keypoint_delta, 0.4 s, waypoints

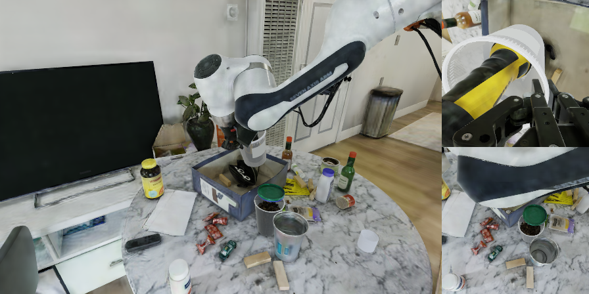R 63 336 691, 27 81 53, -57 58 -59, 10. Camera 601, -1 45 90, 100 2 0

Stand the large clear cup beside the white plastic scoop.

R533501491496503498500498503
